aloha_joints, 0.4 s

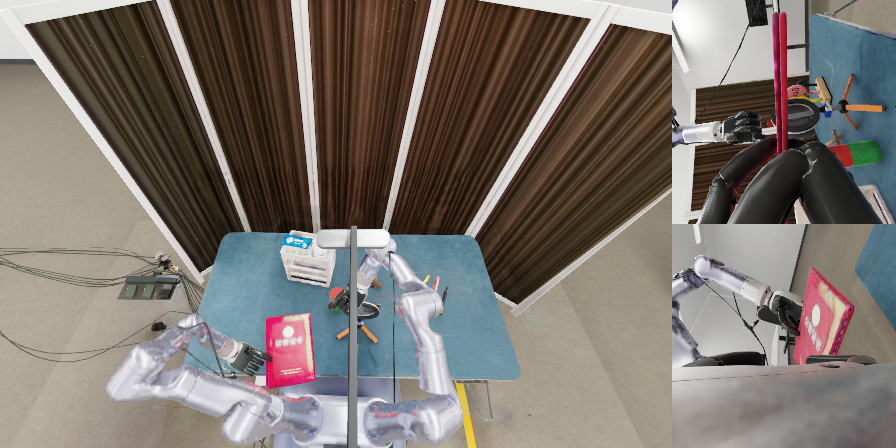R joints 113 -67 -13 -43 5 -85 61, 313 48 335, -40 91 -10, 20 -2 -98, 34, tips -14 96 115, -32 120 142, -31 74 86, -43 74 67, -58 71 57. L joints -33 -22 -18 -110 20 -51 -41, 159 237 260, 18 -98 -11, 8 12 -99, 6, tips 16 99 108, 42 103 136, 34 77 77, 47 83 63, 62 81 51. Camera -63 18 1289, 62 2 -79, 3 -100 0
[-0.578, -0.386, -0.316, -1.911, 0.342, -0.895, -0.720, 0.07, 0.016, 0.099, 0.108, 0.042, 0.103, 0.136, 0.034, 0.077, 0.077, 0.047, 0.083, 0.063, 0.062, 0.081, 0.051, 1.975, -1.166, -0.225, -0.752, 0.081, -1.480, 1.063, 0.35, -0.014, 0.096, 0.115, -0.032, 0.120, 0.142, -0.031, 0.074, 0.086, -0.043, 0.074, 0.067, -0.058, 0.071, 0.057]

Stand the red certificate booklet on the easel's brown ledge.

[-0.577, -0.391, -0.315, -1.907, 0.342, -0.893, -0.721, 0.00, 0.016, 0.099, 0.108, 0.042, 0.103, 0.136, 0.034, 0.077, 0.077, 0.047, 0.083, 0.063, 0.062, 0.081, 0.051, 1.920, -1.238, -0.124, -0.849, 0.074, -1.365, 1.035, 0.38, -0.014, 0.096, 0.115, -0.032, 0.119, 0.142, -0.031, 0.074, 0.086, -0.043, 0.074, 0.067, -0.058, 0.071, 0.057]
